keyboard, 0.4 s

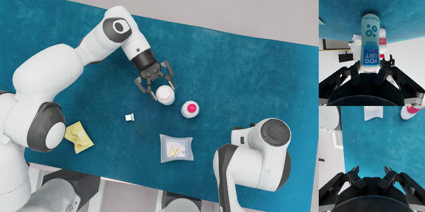R 316 1028 -54, 13 98 -16, 2 16 99, 84. L 10 1043 141, 52 18 -83, 85 -6 52, 61. Camera 1198, 0 100 9, 100 0 0

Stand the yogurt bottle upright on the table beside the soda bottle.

L> x40
